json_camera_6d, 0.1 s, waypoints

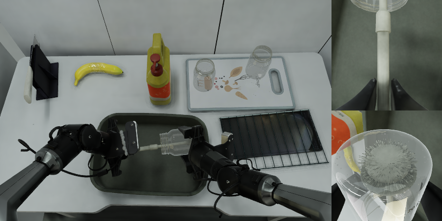R 52 92 785, -46 -26 85, 8 94 33, 77. L -105 114 792, 39 26 88, 13 93 -33, 15. Camera 869, -5 -46 -89
{"right": {"position": [0.052, 0.092, 0.785], "rotation": [0.885, -0.217, 0.413, 0.079, 0.942, 0.325], "gripper": 0.077}, "left": {"position": [-0.105, 0.114, 0.792], "rotation": [0.911, -0.249, -0.328, 0.135, 0.933, -0.333], "gripper": 0.015}}

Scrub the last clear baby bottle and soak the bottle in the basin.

{"right": {"position": [0.048, 0.100, 0.813], "rotation": [0.881, -0.113, 0.460, 0.110, 0.993, 0.035], "gripper": 0.055}, "left": {"position": [-0.107, 0.128, 0.824], "rotation": [0.896, -0.291, -0.336, 0.153, 0.912, -0.381], "gripper": 0.000}}
